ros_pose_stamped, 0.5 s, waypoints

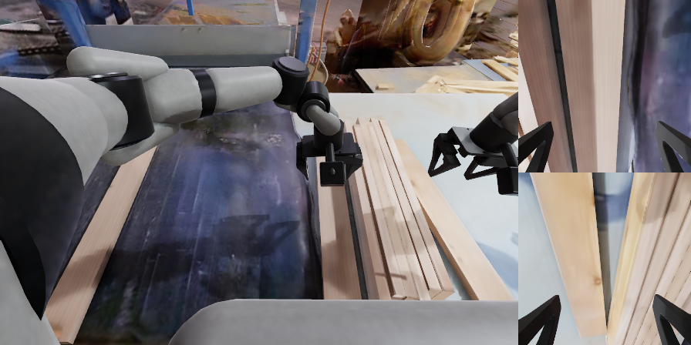R 428 -329 137, 12 9 -99, 1 100 9, 75. L 468 -94 88, -2 -16 -99, 10 98 -17, 84. Base. Camera 64 60 505, 70 0 -71, 0 -100 0
right_pose: {position: {x: 0.4283, y: -0.3291, z: 0.1366}, orientation: {x: 0.009, y: 0.997, z: 0.046, w: 0.058}}
right_gripper: {position: 0.0752}
left_pose: {position: {x: 0.4684, y: -0.0942, z: 0.0878}, orientation: {x: -0.053, y: -0.995, z: 0.083, w: 0.004}}
left_gripper: {position: 0.0837}
base: {forward: 0.0000, left: 0.0000, turn_left: 0.000}

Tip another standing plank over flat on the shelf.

right_pose: {position: {x: 0.4203, y: -0.3674, z: 0.1193}, orientation: {x: -0.022, y: 0.998, z: 0.026, w: 0.061}}
right_gripper: {position: 0.0860}
left_pose: {position: {x: 0.4667, y: -0.0976, z: 0.0821}, orientation: {x: -0.052, y: -0.995, z: 0.086, w: 0.007}}
left_gripper: {position: 0.0851}
